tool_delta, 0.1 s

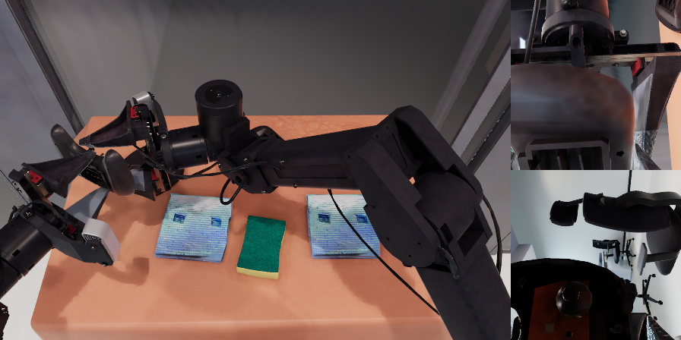R -215 441 356, -97 1 -24, 1 100 -1, 81. L -221 439 336, 50 0 87, 0 100 0, 69. Camera 649, 0 79 62, 100 0 0

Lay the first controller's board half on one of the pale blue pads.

R500500505500500500501 L500500500500500500459
